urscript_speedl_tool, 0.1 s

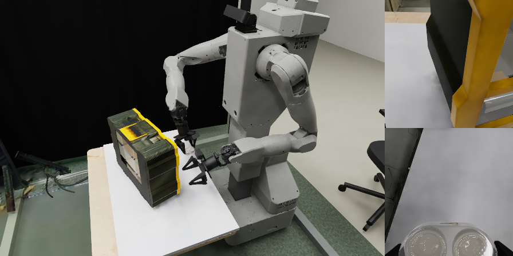R -19 860 1055, 25 93 -27, -77 2 -64, 62. L -20 833 835, -89 35 -30, -34 -3 94, 89. Camera 969, 0 56 83, 100 0 0

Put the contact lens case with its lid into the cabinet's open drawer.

speedl(in_tool([-0.054, -0.004, -0.085, 0.32, -0.20, -0.75]), a=5) # right
rq_move(93) # right
speedl(in_tool([0.000, 0.000, 0.000, 0.00, 0.00, 0.00]), a=5) # left
rq_move(3) # left
